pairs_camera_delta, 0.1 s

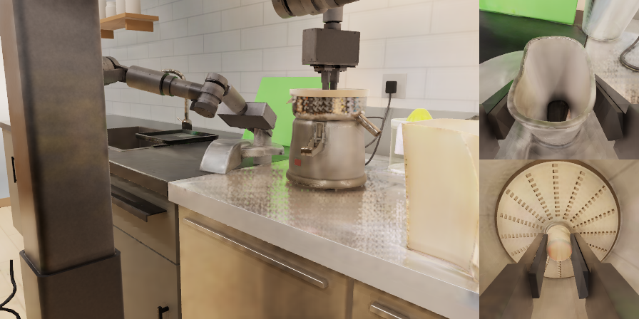R 228 -164 1011, 0 98 19, 85 -10 51, 17. L 72 -86 1257, 44 38 82, 86 10 -50, 44. Camera 260, 0 -98 -19

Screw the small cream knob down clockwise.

R: position x=+0 y=+1 z=+0 rotation rx=+0.0 ry=+23.5 rz=+4.7 grip=-17 | L: position x=+0 y=+0 z=+0 grip=-14
